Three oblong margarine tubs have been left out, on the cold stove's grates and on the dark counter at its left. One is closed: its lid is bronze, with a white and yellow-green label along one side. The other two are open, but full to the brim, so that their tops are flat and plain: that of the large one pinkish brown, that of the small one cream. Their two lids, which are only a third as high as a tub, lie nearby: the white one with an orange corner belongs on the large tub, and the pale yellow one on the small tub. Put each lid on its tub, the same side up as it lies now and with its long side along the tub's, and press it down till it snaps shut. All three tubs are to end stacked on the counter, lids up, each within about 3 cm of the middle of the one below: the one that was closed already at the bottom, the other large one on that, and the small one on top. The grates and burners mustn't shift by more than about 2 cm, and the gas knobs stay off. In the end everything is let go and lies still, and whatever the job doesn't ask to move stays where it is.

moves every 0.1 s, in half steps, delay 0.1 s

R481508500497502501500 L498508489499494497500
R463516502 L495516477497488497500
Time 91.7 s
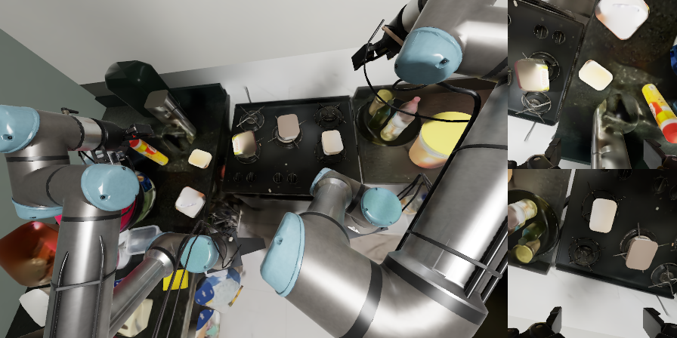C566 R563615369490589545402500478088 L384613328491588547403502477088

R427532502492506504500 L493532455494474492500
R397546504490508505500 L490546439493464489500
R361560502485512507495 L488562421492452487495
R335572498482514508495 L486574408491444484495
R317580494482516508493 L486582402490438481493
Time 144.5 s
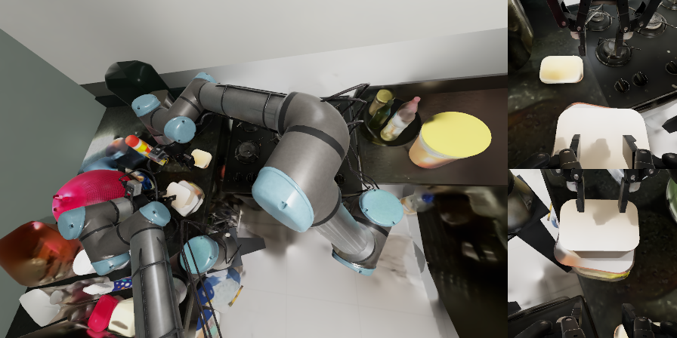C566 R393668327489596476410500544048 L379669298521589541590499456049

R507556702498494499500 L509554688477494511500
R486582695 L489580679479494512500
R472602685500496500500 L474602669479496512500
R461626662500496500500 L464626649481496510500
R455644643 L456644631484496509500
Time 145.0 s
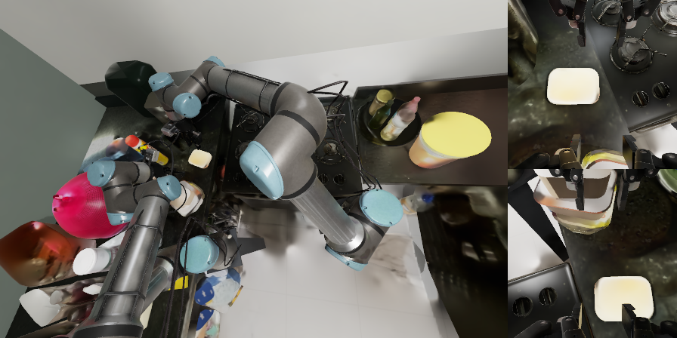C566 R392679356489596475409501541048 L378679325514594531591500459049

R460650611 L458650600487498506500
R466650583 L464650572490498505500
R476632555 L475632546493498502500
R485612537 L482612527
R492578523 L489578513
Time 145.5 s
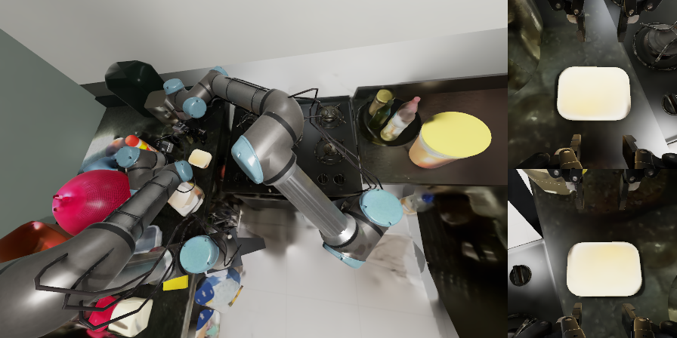C566 R386700369490596474409501540048 L373700338511596526592500460049

R497548516 L494550504
R499526510 L496528499
R502514507 L499514497
R502508505 L499506497
R502504505
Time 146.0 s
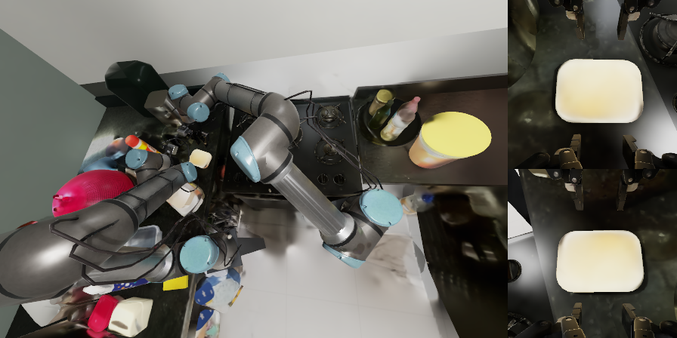C566 R386706370489596475409500540048 L372707339511596525592499460049

R503504503
R503502503 L500496500
L500496500
L500496500
L500496500
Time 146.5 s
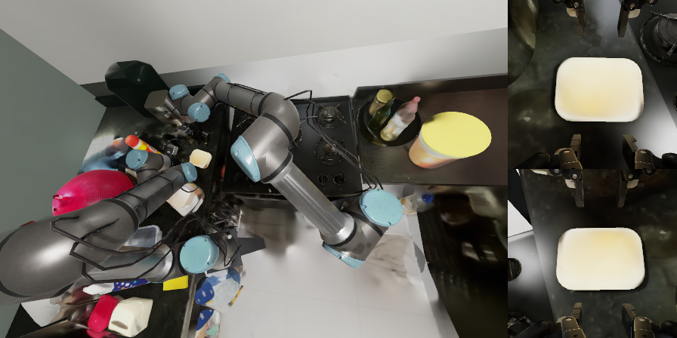C566 R386707371490596475409501540048 L372707338511596525592499460049

hold
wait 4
R498512499499498502500 L499514502
R496526499 L499528502
R495546496 L501548504
R496562494 L501562504
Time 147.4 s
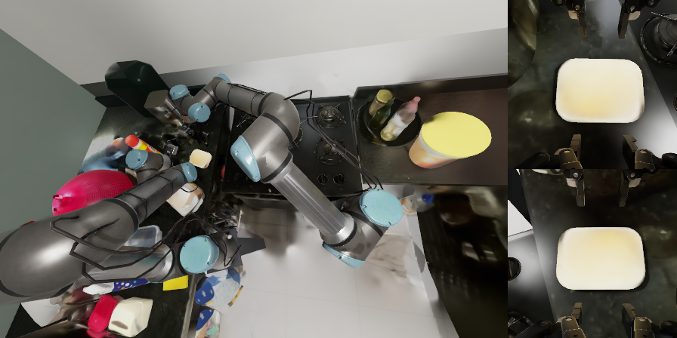C566 R386709371489596475408500540048 L372709339511596526592500460049

R496566492 L502564505
R495562490 L504562506
R493546483 L509546512
R489532477 L512532519
R490520475 L512520519
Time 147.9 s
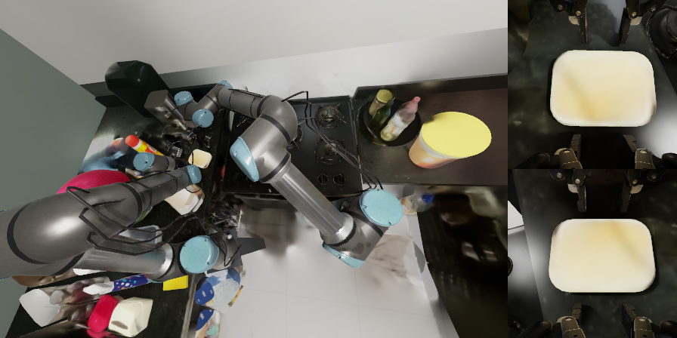C566 R385716369489596475408500540048 L372716340511596526592500460049

R490512475 L512510521
R492508480 L508506518
R500500500 L500500500
L500500500
R501498503 L499498496
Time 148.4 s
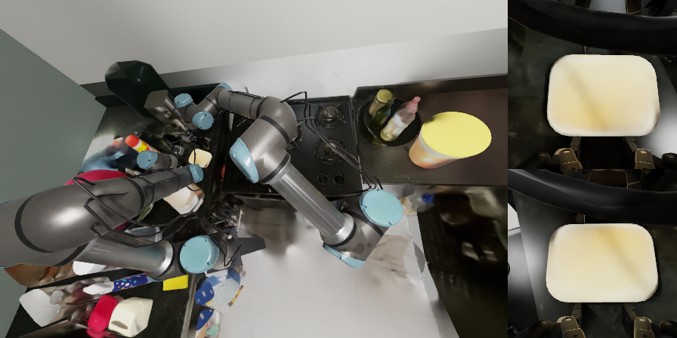C566 R385716368489596475408500540048 L373717343511596526592500460049

R501496503 L499498496
R501494504
R501494504
R501496504
R499500502 L501500503
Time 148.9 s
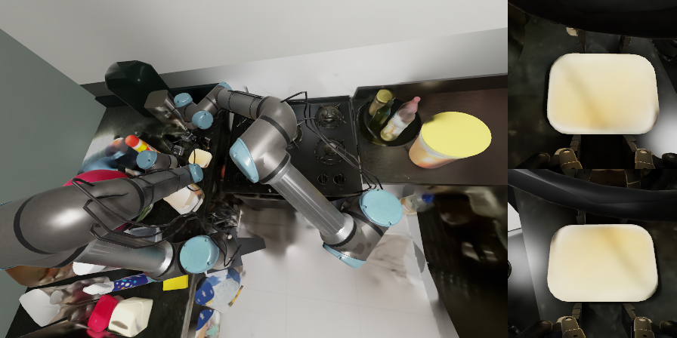C566 R385716368489596475408500540048 L373717342511596525592500460049

R498500499 L502500505
L502500505
hold
hold
hold
hold
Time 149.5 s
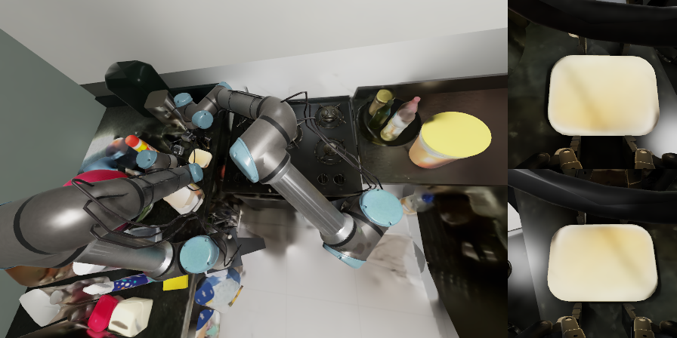C566 R385716368489596474408500540048 L374717343511596525592499460049

R497500497
R498500495 L501502503
R498500495
R498500495
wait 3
L501498503
R499500496 L502498505
R499500496 L502498505
R499500496 L502498505
R499500496 L502498505
R500500494 L503498503
R500500494 L503498503
R500500494 L503498503
R500500494 L503498503
R500500494 L503498503
R500498494 L503496503
R500496494 L503492503
R500496494 L503492503
R500496494 L503492503
R498496493 L503492503
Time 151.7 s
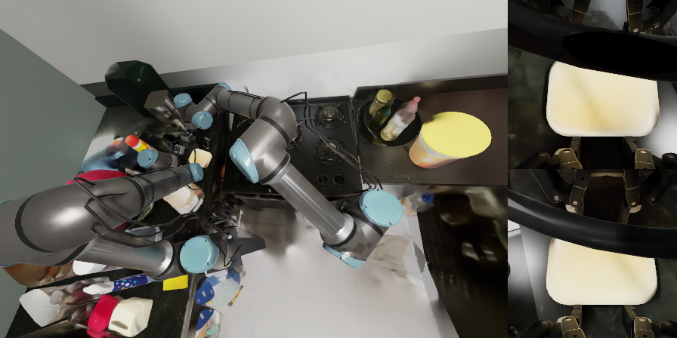C566 R384716368489596475408500540048 L374717343511596525592499461049

R498496495 L502492505
R498496495 L502494505
R498496495 L501494504
R498496495 L501494504
R498496495 L501494504
R498494495 L501492504
R498490495 L501488504
R498472495 L501470504
R498452493 L501452503
R499416491 L502416501
R498386487 L501388496
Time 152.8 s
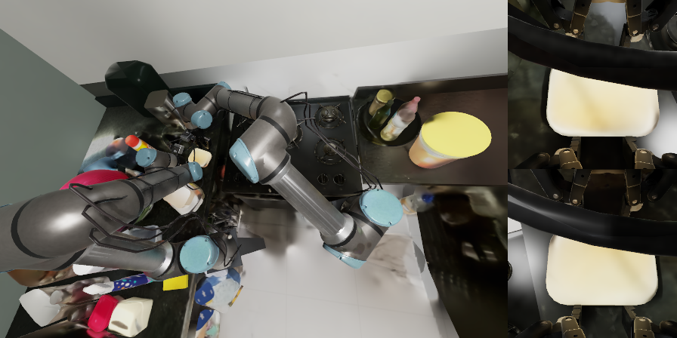C566 R384712368489596475408500540048 L374712343511596524592499461049

R499356474 L502358484
R498334463 L499336472
R498326440501502503500 L498328451
R498322423 L499324432503502499500
R498334397 L499336406
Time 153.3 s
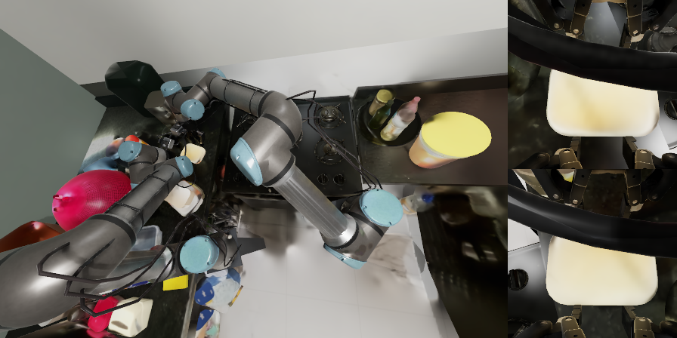C566 R384689362489596475409500540048 L373689338511596524592499460049

R499344377500504500500 L500346387503504499500
R500366356 L499368366503506499500
R500384339 L501386349502506501500
R500408326497504501500 L499408336502506501500
R500426315497504501500 L500428326502506501500
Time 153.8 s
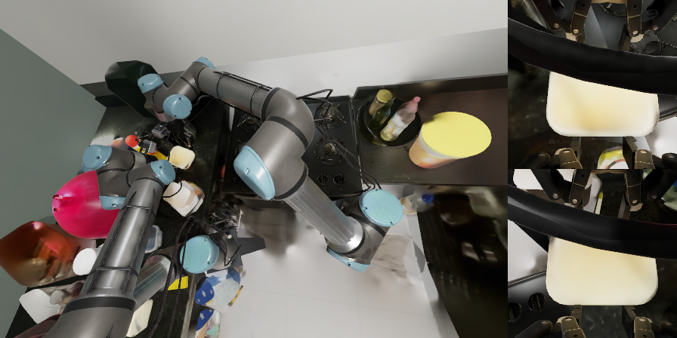C566 R384670342489596476409500542048 L373669318512596525591500458049

R500448309499506502500 L501452320503506499500
R501464307499506502500 L501470318503506499500
R501488318 L502494329
R501506330 L501514341501506498500
R501532367499504502500 L503538378
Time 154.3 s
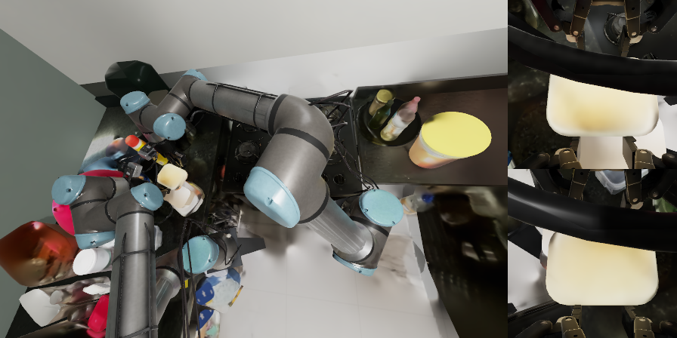C566 R384666318488596476411500545048 L372665294512596525590500456049

R500550400 L503558410
R500556434 L503562444
R500554460 L505562468
R498538476 L503544484
R499522485 L505528493
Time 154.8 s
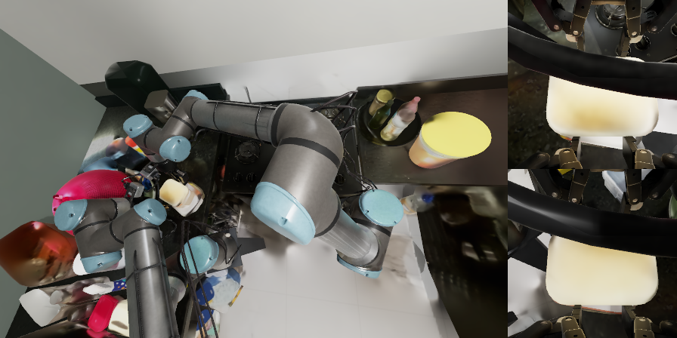C566 R385674307487596477411499546048 L372674283513596524589500454049

R498512489 L505516498
R499506491 L504508499
R499504491 L504506499
R499502491 L504502501
R498500493
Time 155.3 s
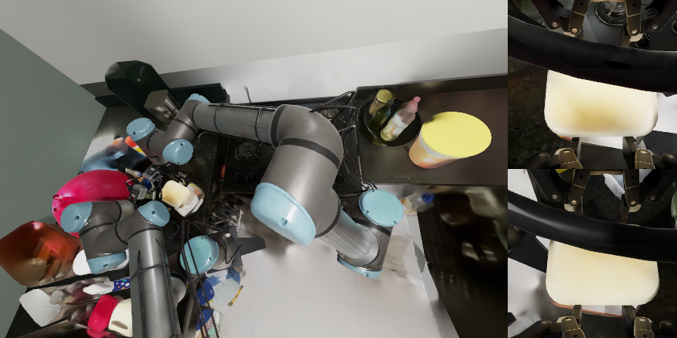C566 R385675306487596477411499546048 L372675282513596524589500454049

R498500493
R504500501 L498500493
R507500509 L495500483
R510494514 L492494480
R512488519 L489488477
R513468522 L492470480
R510450519 L494452487
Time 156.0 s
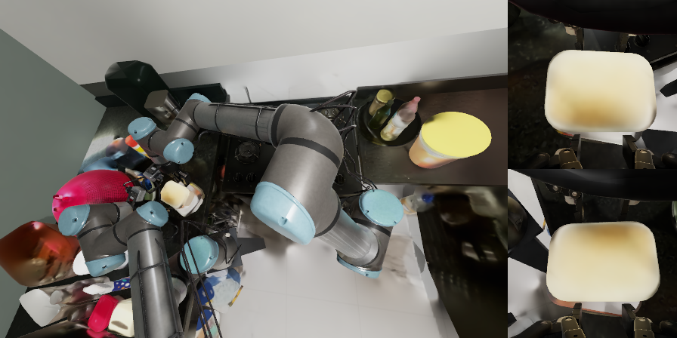C566 R385675307487596476411500546048 L371674280513596525589499454049

R513436528500500500492 L508438513500500500490
R518426540500500500492 L519430536500500500490
R525440556500500500481 L535444568500500500479
R532458571500500500481 L546462591500500500479
R532484571500500500481 L547488593500500500480
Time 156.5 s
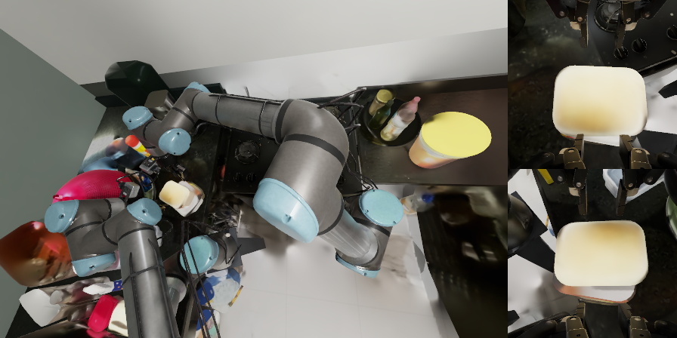C566 R388667312487596476411500546040 L374666285513596525589499454039

R532506566500500500483 L545508588502500501483
R522510550500500500492 L534526565500500500491
R516510533500500500493 L522540540500500500494
R510506520 L513542522
R507502511 L507542509
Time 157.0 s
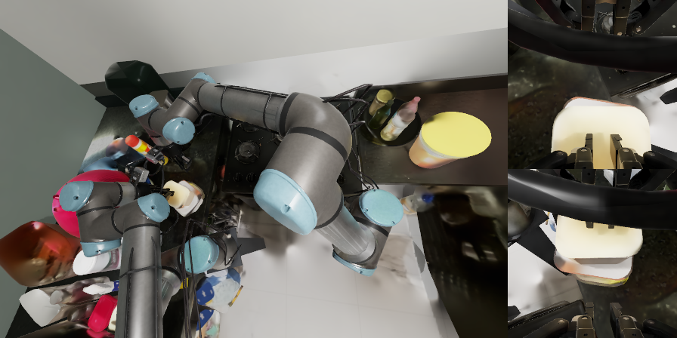C566 R391667320488596475411500546022 L379669296513596525589500454022

R504500506 L503530503
R503500503 L502522501
L501514498
L501510496
L501506496
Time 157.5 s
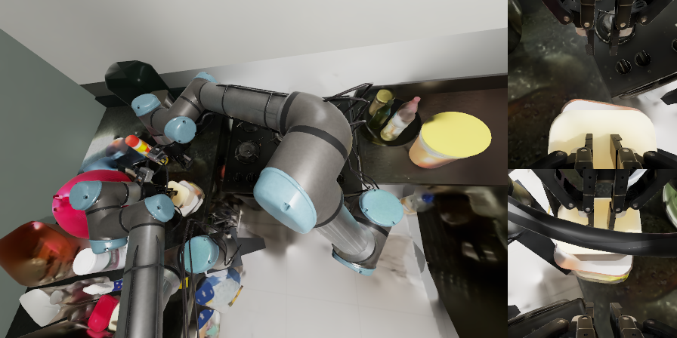C566 R392668321488596475411500546022 L379671297513596525589500454022

L501506496
L501506496
L501506496
L501506496
L501512496
L501518496
L501518496
L499516496
L500514494
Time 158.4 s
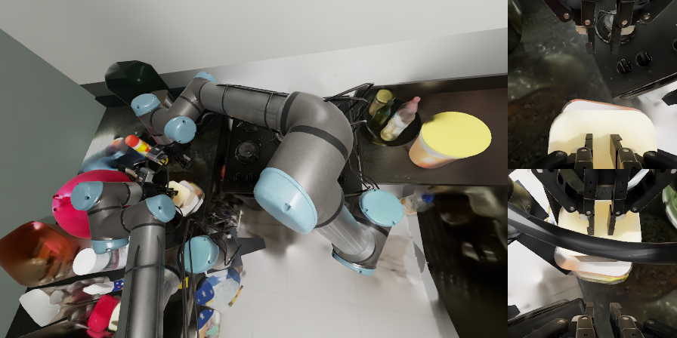C566 R392667320487596476411500546022 L379672297513596526589500454022

L500512494
L500510494
L500510494
L502510494
L503508492
R500488500 L501492492
R500476500 L500476489
R496458492500500500512 L494452476498500499512
R494442487500500500512 L486432463498500499512
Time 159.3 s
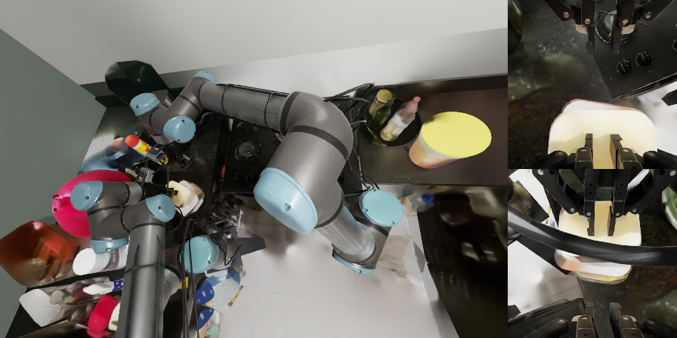C566 R392666320488596475411500546022 L379671296513596525589500454022

R487438476502500501532 L475422446500500500532
R484440467501500503532 L465420430500500500532
R481454459501500503540 L458432415500500500540
R476466453499500502540 L453444405500498500540
R478480454500500500540 L456460410500498500540
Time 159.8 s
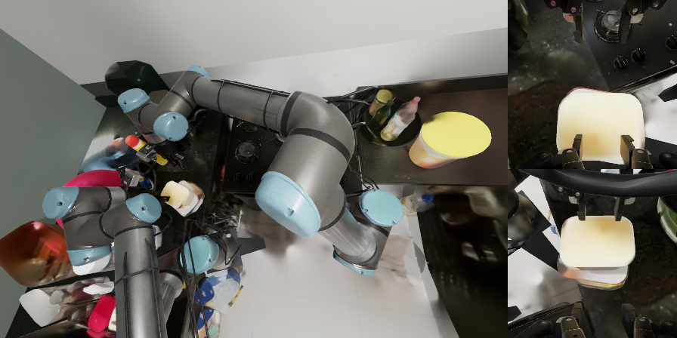C566 R389658316487596476411499546061 L374659286513596525589500454059

R479488457500500500534 L460472416500498500534
R484496469500500500520 L473482439500500500523
R488502479500500500514 L482490460500500500515
R493504489 L491494478500500500506
R496504494 L496498488
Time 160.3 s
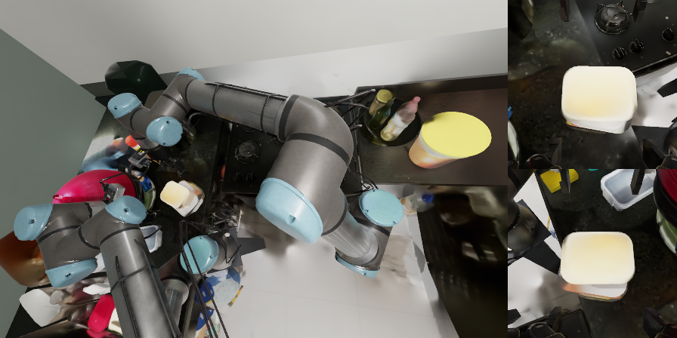C566 R387656311487596476411499546088 L370657277513596525589500454088

R499502497 L498500493
hold
hold
hold
hold
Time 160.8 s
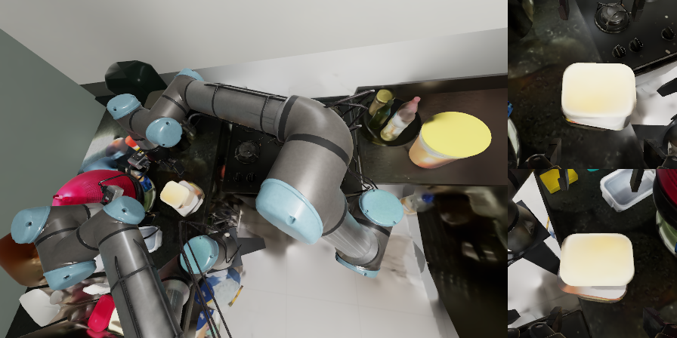C566 R387656311487596476411499546088 L369657277513596525589500455088

hold
hold
hold
hold
hold
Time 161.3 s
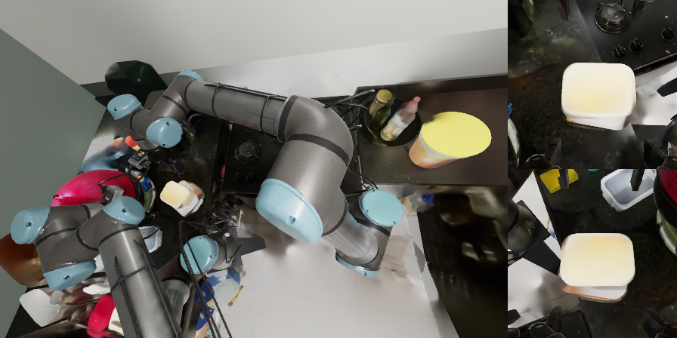C566 R387657311487596476411499546088 L369656276513596525589500455088

hold
hold
hold
hold
hold
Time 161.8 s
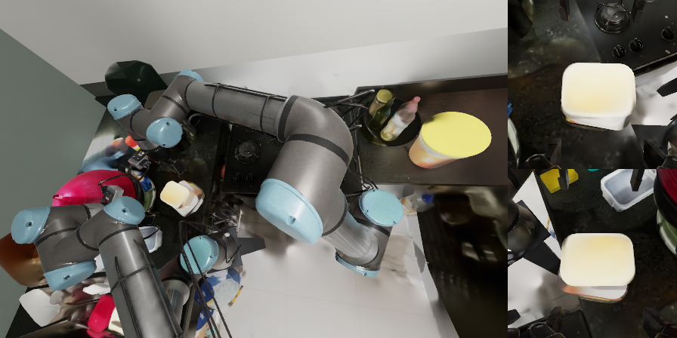C566 R387657311487596476411499546088 L369657277513596525589500455088

hold
hold
hold
hold
hold
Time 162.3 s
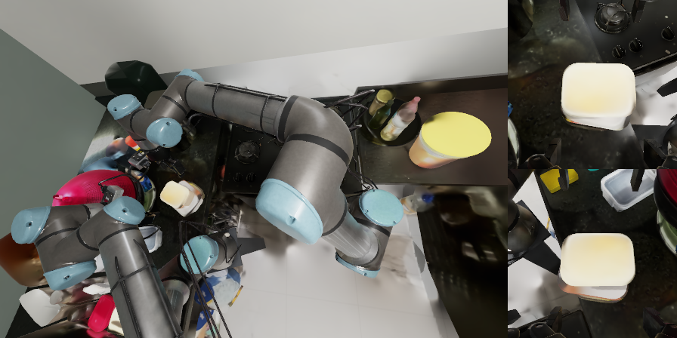C566 R387657311487596476411499546088 L369657277513596525589500455088

done
